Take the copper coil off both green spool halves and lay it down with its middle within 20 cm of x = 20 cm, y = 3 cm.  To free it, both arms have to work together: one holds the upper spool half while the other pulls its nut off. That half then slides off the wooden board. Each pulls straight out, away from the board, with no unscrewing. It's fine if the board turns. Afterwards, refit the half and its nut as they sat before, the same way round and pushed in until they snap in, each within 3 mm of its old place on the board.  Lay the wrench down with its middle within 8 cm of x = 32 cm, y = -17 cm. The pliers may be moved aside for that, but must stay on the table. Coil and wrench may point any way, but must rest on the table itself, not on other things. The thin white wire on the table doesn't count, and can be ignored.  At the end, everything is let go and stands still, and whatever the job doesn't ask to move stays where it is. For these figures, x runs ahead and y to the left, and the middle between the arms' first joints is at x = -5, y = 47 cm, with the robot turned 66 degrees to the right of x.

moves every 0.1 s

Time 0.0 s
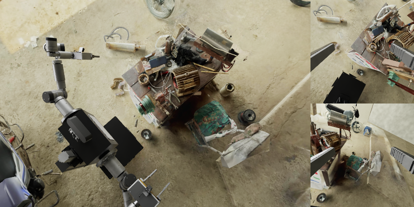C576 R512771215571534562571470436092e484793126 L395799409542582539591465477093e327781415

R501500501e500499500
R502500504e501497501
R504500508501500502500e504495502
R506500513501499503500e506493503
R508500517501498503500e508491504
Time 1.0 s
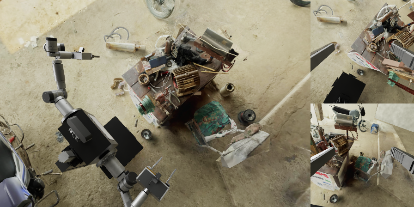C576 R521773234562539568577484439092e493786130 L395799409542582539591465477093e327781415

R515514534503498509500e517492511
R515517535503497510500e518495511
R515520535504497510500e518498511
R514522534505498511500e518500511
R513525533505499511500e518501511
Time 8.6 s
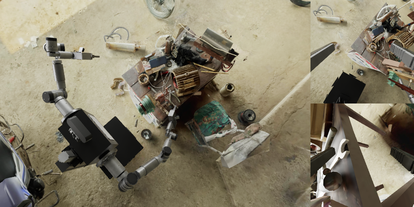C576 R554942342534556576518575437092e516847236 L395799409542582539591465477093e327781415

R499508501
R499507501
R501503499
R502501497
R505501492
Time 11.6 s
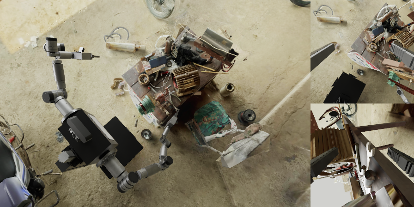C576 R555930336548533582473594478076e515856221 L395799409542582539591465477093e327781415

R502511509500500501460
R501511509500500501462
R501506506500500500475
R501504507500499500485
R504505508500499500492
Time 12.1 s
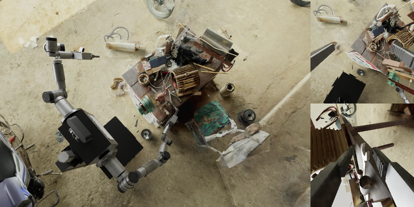C576 R556934339547533582472594479033e512856228 L395799409542582539591465477093e327781415

R503503507500500499491
R500501505500500500493
R500501502500500500493
R500500501500500500495
hold
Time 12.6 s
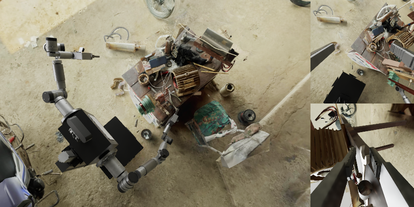C576 R557935341547533582472594479022e509856232 L395799409542582539591465477093e327781415

hold
hold
hold
R500500500500500500478
R500500500500500500478
R500500500500500500488
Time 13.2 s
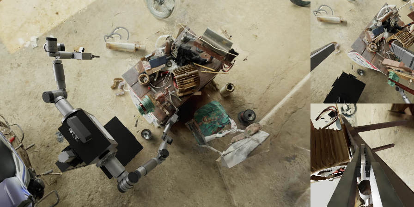C576 R557935341547533582472594479005e510856232 L395799409542582539591465477093e327781415

hold
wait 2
R503500497
R505500494
R507500491
R509499489
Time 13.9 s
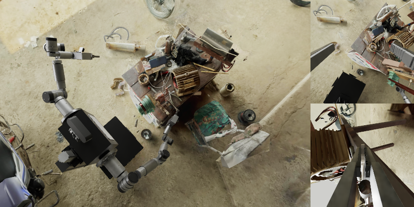C576 R558935339547533582471593479005e511856230 L395799409542582539591465477093e327781415

R509499488
R509500488
R509500488
R509499488
R510499488
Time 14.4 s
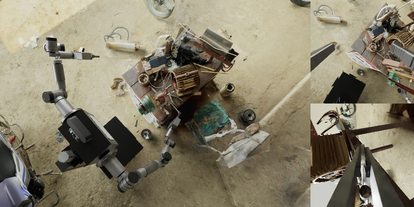C576 R562935333546533582471593479005e515854226 L395799409542582539591465477093e327781415

R508499490
R508499491
R509500489
R509499489
R510499489
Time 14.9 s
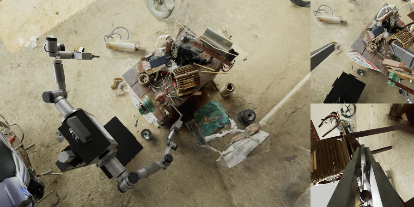C576 R567935327547533582472593478005e518853222 L395799409542582539591465477093e327781415

R510499488
R509498488
R509499489
R508497490
R508494490
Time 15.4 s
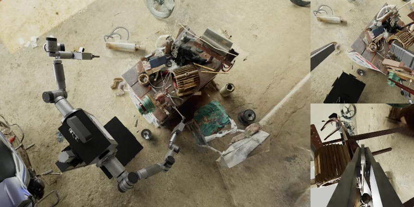C576 R571934321547533582472593478005e520851219 L395799409542582539591465477093e327781415

R509493490
R507490493
R505488494
R504487495
R505486495
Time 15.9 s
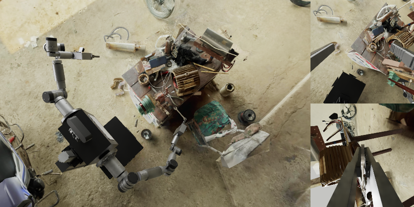C576 R574930318546534582473593477005e524847213 L395799409542582539591465477093e327781415

R505487495
R501488494500497500496
R498488494500495500496
R498488493500494499496
R497487494501494500496
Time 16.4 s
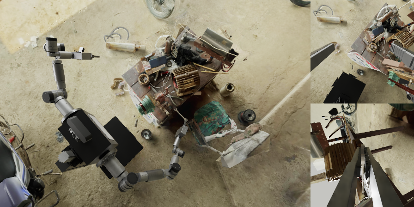C576 R574922315541533585474594476005e530840208 L395799409542582539591465477093e327781415

R497487494500494500496
R497489495500495500496
R498489494500495500496
R497488494500494500496
R497487494500493499496
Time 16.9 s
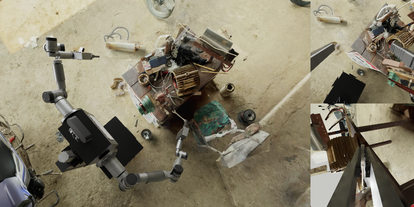C576 R572916311531533589476593473005e534832205 L395799409542582539591465477093e327781415

R497487494500493499496
R497487494501494500496
R498489495501495500496
R499494498
R500498500
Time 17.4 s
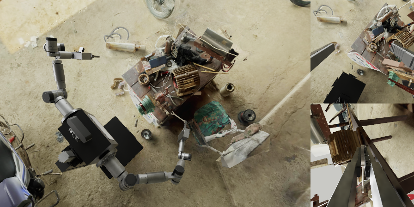C576 R571912309524532591479594472005e536827204 L395799409542582539591465477093e327781415

hold
hold
R495501500e500501499
R482506499500497500496e498505498
R466512498501495500496e496511496
R450517497503493499496e493518495
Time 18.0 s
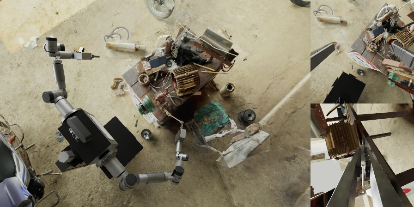C576 R563914309520532592482594471005e535828202 L395799409542582539591465477093e327781415

R438518495504492499496e491523493
R429516491505492499496e489525490
R424511488507492499496e486527488
R422507485508494499496e484529486
R424501482509496498496e481529484
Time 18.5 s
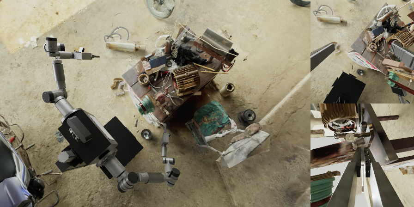C576 R526921304507521597489597480005e529842197 L395799409542582539591465477093e327781415

R429494479509499498496e480527482
R436488477508501498496e479525480
R445485476508504498496e478523480
R455483475507506497496e477521481
R464483475505507497496e478518480
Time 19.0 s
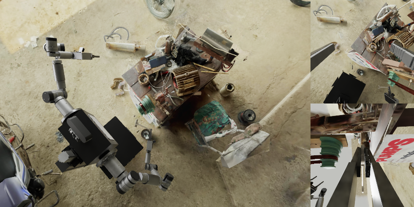C576 R494914292511505599496600495005e518855187 L395799409542582539591465477093e327781415

R472483477504508497496e480514482
R480485479502508498496e482512484
R486487483501507498496e485508486
R491491487501506498496e489506490
R495496492500504500496e493504495
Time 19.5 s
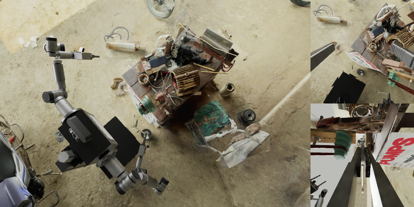C576 R483907282525500597501600499005e509860179 L395799409542582539591465477093e327781415

R498499497e498501498
hold
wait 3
L501501499e500500500
L504502497499500499500e501500500
L508504495497499499500e502501500
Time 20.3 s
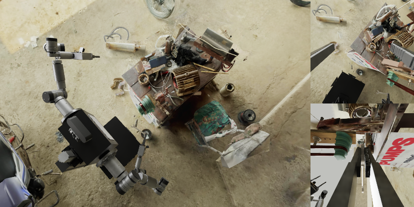C576 R483907282526501597500600499005e508861179 L396799408542582538590464478093e327781415

L512507491495499499500e504501500
L516510488494499498500e505502501
L519513485493499497500e505503501
L521515481491499497500e506503501
L523518477489498497500e507503501
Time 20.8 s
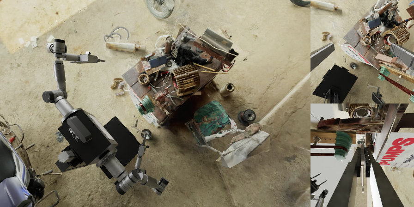C576 R483907282526501597500600499005e508861179 L404804402545584529589457484093e330782416

L525520473487497498500e509503501
L525522469485497498500e510503501
L525524464483496498500e510504501
L525525460481494499500e511504501
L524526457479493500500e513505501
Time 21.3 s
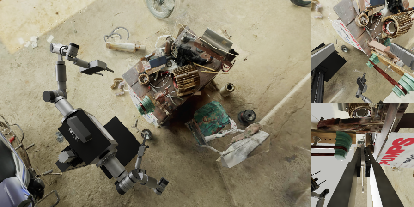C576 R483907282526501597500600499005e508861179 L419818382547588504587452509093e336784416

L522527453477492501500e513507501
L520526450476491503500e514507501
L518525447474490504500e514507500
L516524445473488506500e514508500
L514522444472486508500e516509500
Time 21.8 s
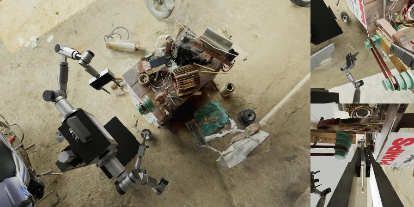C576 R483907282526501597500600499005e508861179 L429831354544585472584472546093e343788416

L513519443471485510500e516510500
L511517444470484512500e515510499
L510515446469482515500e515511499
L510512448469481517500e516512499
L510510451470480519500e516513498
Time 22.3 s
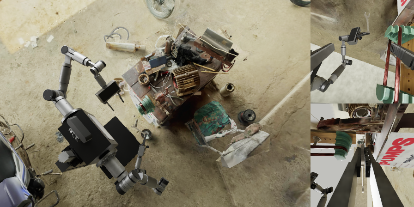C576 R483907282526501597500600499005e508861179 L435838325538571440562528573093e351793416

L510509455470479521500e516514498
L511509459470478522500e515514497
L513509463471478524500e515514497
L514510468472478526500e516515496
L515512473473477527500e515516496
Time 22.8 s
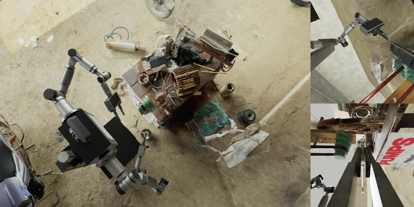C576 R483907282526501597500600499005e508861179 L441842307540552424513578561093e358800415

L515515478474477527500e513516496
L515518482476477527500e513516495
L515521487477477528500e512516495
L514525491478477527500e512516494
L513529494479477527500e511516494
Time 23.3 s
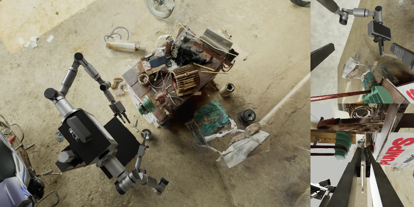C576 R483907282526501597500600499005e508861179 L449853298551540424451586512093e365808412

L511531497481478526500e510516494
L508533499482478526500e510515494
L506536501484479524500e509515494
L503538504485480523500e508515494
L500537505487481522500e507514494
